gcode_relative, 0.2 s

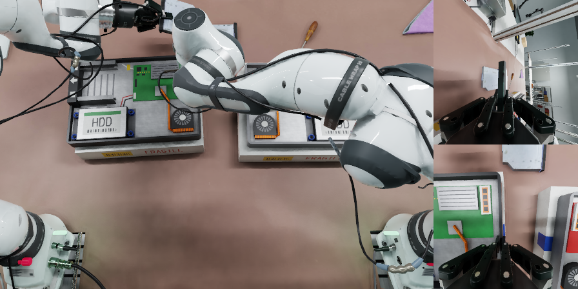R 420 81 99, 0 -1 -100, 6 -100 1, 8. L 659 177 173, 25 -87 -41, 0 -43 90, 18. Camera -95 19 1042, 35 0 -94, 0 -100 0

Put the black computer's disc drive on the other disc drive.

T1 G91 G1 X0.0 Y0.0 Z0.0 A0.0 B0.0 C0.0 S0.0
T2 G91 G1 X6.0 Y-25.4 Z-7.9 A0.5 B-0.1 C-0.2 S0.0
